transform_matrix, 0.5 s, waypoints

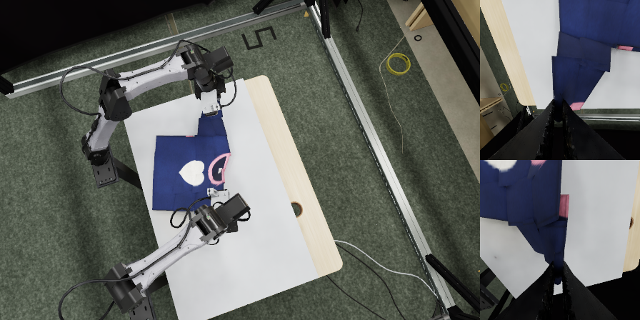R 359 -131 138, 11 4 -99, 96 -25 9, 12. L 472 284 126, 18 -14 -97, -96 19 -21, 11. Camera 383 -209 1218, 8 23 -97, 94 -33 0
right matrix: 0.249 0.963 0.107 0.359 0.966 -0.255 0.043 -0.131 0.068 0.093 -0.993 0.138; gripper: 0.012
left matrix: -0.215 -0.960 0.181 0.472 -0.971 0.191 -0.145 0.284 0.104 -0.207 -0.973 0.126; gripper: 0.011

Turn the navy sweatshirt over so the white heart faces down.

right matrix: 0.191 0.932 0.309 0.379 0.974 -0.219 0.057 -0.148 0.121 0.290 -0.949 0.236; gripper: 0.000
left matrix: -0.218 -0.878 0.427 0.475 -0.968 0.139 -0.208 0.281 0.123 -0.458 -0.880 0.225; gripper: 0.000
